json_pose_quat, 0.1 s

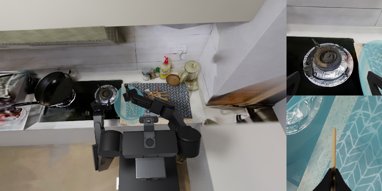R 465 159 105, 23 29 -93, 39 -90 -19, 5. L 401 347 199, 93 1 -37, 2 -100 3, 100. Camera -171 23 1298, 48 0 -88, -3 -100 -2
{"right": {"position": [0.465, 0.159, 0.105], "rotation": [0.123, -0.965, -0.184, -0.140], "gripper": 0.005}, "left": {"position": [0.401, 0.347, 0.199], "rotation": [0.007, 0.826, 0.019, 0.563], "gripper": 0.100}}

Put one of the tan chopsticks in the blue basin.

{"right": {"position": [0.461, 0.160, 0.077], "rotation": [0.116, -0.967, -0.184, -0.130], "gripper": 0.000}, "left": {"position": [0.401, 0.346, 0.199], "gripper": 0.099}}
